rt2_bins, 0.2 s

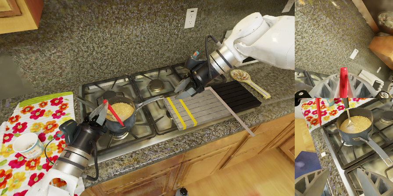R 466 -200 255, 16 67 -73, 88 -43 -20, 38. L 500 62 264, 79 -60 15, -58 -62 53, 11. Camera 95 56 684, 65 -24 -72, -35 -94 0

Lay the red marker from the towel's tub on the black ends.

0 129 142 131 130 128 142 142 126 104 127 115 121 119 243
